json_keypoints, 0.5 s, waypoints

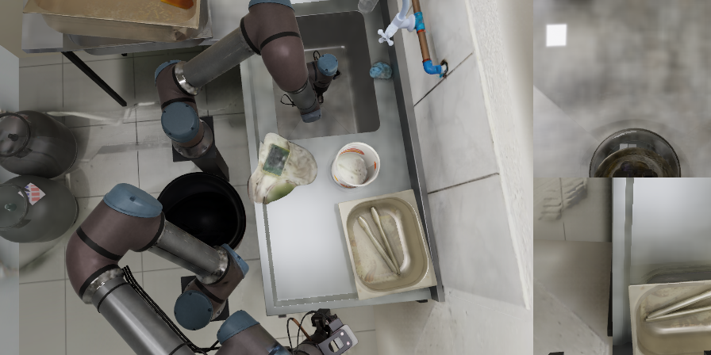R 379 -350 409, 48 1 -88, 0 100 2, 87. L 522 498 -227, 0 0 -100, 0 100 0, 11. Camera 239 -89 1343, 2 15 -99, 99 -10 0
{"right": {"points": [321.4, -351.9, 514.9, 378.6, -403.7, 408.5, 378.5, -296.5, 410.3]}, "left": {"points": [522.4, 497.4, -106.6, 521.9, 513.0, -226.6, 521.9, 482.1, -226.6]}}

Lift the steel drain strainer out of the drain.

{"right": {"points": [323.1, -352.1, 513.9, 380.9, -403.9, 407.9, 380.6, -296.8, 409.5]}, "left": {"points": [512.0, 485.4, 73.6, 511.9, 495.7, -46.4, 511.9, 475.5, -46.4]}}
